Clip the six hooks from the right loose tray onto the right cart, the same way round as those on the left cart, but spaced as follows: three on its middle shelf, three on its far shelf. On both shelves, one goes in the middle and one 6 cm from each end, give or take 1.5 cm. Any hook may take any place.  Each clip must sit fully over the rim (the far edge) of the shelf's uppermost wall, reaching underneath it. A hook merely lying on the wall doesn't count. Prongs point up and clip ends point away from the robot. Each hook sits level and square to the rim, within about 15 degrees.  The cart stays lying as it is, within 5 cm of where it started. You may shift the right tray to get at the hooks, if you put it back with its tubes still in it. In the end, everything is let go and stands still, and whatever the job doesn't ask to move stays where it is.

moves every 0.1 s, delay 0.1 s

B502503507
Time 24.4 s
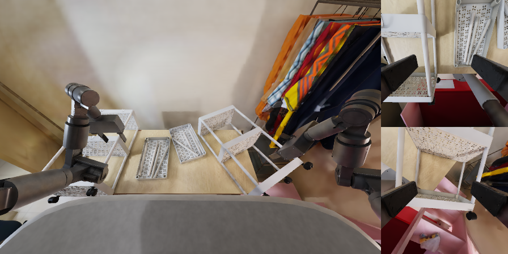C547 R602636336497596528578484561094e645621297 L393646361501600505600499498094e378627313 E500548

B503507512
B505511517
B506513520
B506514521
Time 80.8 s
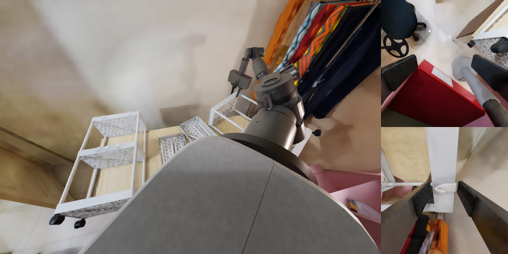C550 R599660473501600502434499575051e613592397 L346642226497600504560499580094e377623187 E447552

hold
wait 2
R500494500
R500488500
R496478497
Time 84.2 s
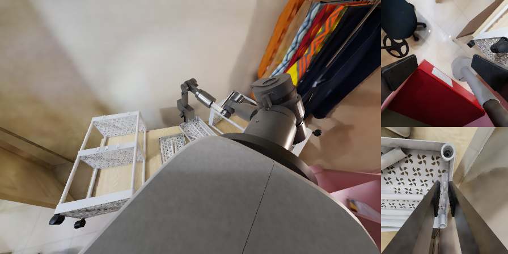C550 R498697431500600499439501579013e561626388 L346642226497600504560499580094e377623187 E447552

hold
hold
hold
R495502491
R491503482
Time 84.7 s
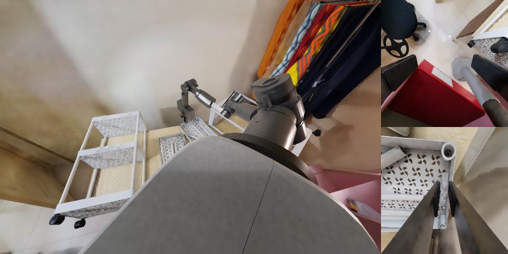C550 R497698430500600500439500579013e561627387 L346642226497600504560499580094e377623187 E447552

R493508486
R496512492
R498514497
R500516499
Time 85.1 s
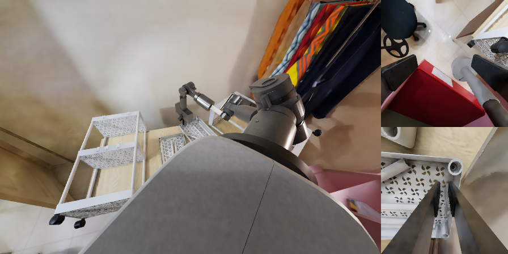C550 R495702426500600500438501579013e560629385 L346642226497600504560499580094e377623187 E447552

R500511500
R500507500
R500504500
hold
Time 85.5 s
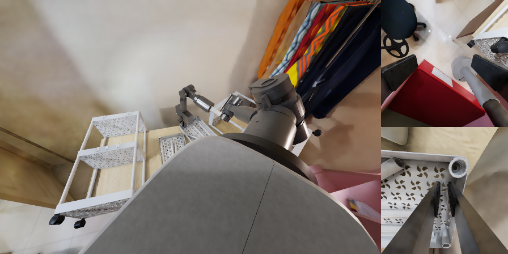C550 R495706426500600499439501579013e560630384 L346642226497600504560499580094e377623187 E447552

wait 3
R500501499
R500502500
R500503500
R501501497
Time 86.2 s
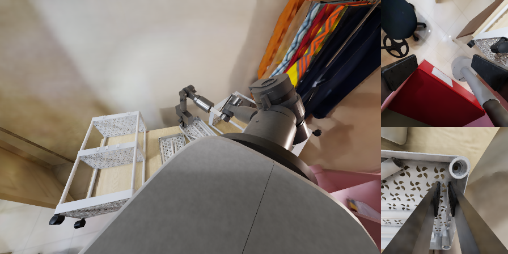C550 R495706426500600499439501579012e560630384 L346642226497600504560499580094e377623187 E447552

R502499495
R502500493
R502500492
R502500494
